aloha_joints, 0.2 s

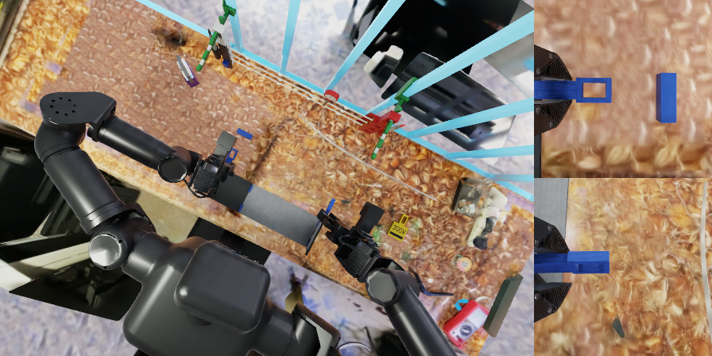R joints 6 -126 9 -145 -151 19 -23, 278 -215 116, 16 27 -95, 5 -96 -26, 32. L joints 83 115 48 -149 135 -8 72, 248 177 17, 18 1 -98, 7 -100 0, 22. Camera 295 32 996, -1 -1 -100, 52 -86 0
[1.456, 1.999, 0.844, -2.599, 2.353, -0.133, 1.251, 0.21, 0.111, -2.193, 0.162, -2.532, -2.632, 0.323, -0.404, 0.31]

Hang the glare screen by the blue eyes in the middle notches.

[1.456, 1.999, 0.844, -2.599, 2.353, -0.133, 1.251, 0.00, 0.095, -2.220, 0.163, -2.535, -2.633, 0.330, -0.424, 0.29]
